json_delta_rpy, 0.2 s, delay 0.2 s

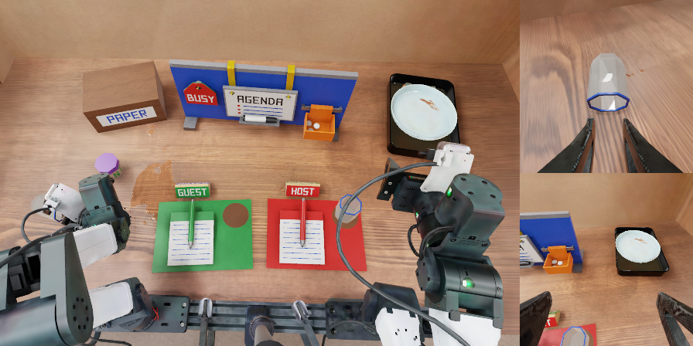R 233 -284 267, 90 -14 -42, -16 -99 -1, 94. L 215 440 59, 28 82 -51, 95 -32 0, 26. Camera -47 1 799, 45 0 -89, 1 -100 1

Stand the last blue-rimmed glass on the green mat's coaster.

{"left": {"position": {"x": -1.0, "y": 0.0, "z": -0.1}, "rotation": {"roll": 0.0, "pitch": 0.1, "yaw": 0.5}, "grip": 0.93}}
